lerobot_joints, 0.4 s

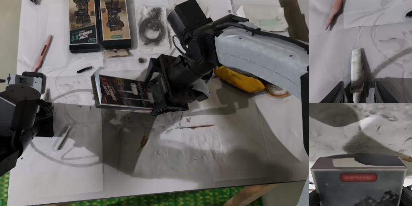R joints 28 113 75 -42 -33 110, 301 -42 56, -13 55 -82, -98 -20 2, 70. L joints -27 86 19 18 -16 -17, 298 210 17, 70 -5 -71, -7 -100 0, 32. Camera 5 -2 713, 39 -6 -92, -3 -100 5
{"right_j1.pos": 28.4, "right_j2.pos": 113.2, "right_j3.pos": 75.1, "right_j4.pos": -41.6, "right_j5.pos": -33.2, "right_j6.pos": 110.1, "right_grip.pos": 71, "left_j1.pos": -26.9, "left_j2.pos": 85.7, "left_j3.pos": 19.3, "left_j4.pos": 18.4, "left_j5.pos": -16.1, "left_j6.pos": -16.6, "left_grip.pos": 33}

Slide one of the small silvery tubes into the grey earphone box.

{"right_j1.pos": 28.4, "right_j2.pos": 113.2, "right_j3.pos": 75.1, "right_j4.pos": -41.6, "right_j5.pos": -33.2, "right_j6.pos": 110.1, "right_grip.pos": 67, "left_j1.pos": -26.4, "left_j2.pos": 88.7, "left_j3.pos": 18.9, "left_j4.pos": 21.8, "left_j5.pos": -16.1, "left_j6.pos": -16.5, "left_grip.pos": 34}
